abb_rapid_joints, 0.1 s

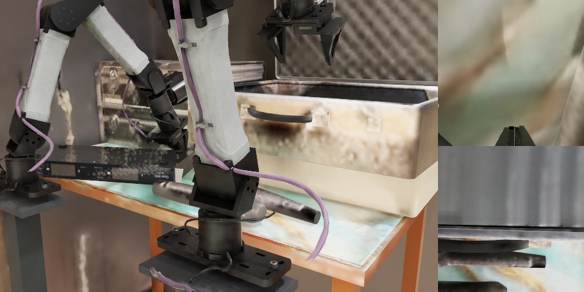R joints 2 73 89 -77 -2 1, 277 -260 299, 48 5 -88, 3 -100 -4, 90. L joints -14 109 63 -17 -1 -108, 412 173 27, 42 -9 -90, 90 8 42, 0. Camera -444 -614 309, 77 59 -22, 61 -79 0
T_ROB_R: MoveAbsJ [1.6,73.0,88.7,-77.4,-2.0,1.0], vmax, fine, tool0;
T_ROB_R: g_MoveTo 89.6;
T_ROB_L: MoveAbsJ [-14.4,109.4,62.7,-17.4,-1.0,-107.6], vmax, fine, tool0;
T_ROB_L: g_MoveTo 0.0;

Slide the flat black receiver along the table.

T_ROB_R: MoveAbsJ [8.3,71.5,85.9,-75.1,1.3,9.6], vmax, fine, tool0;
T_ROB_L: MoveAbsJ [-13.9,107.1,59.3,-26.2,3.6,-105.6], vmax, fine, tool0;
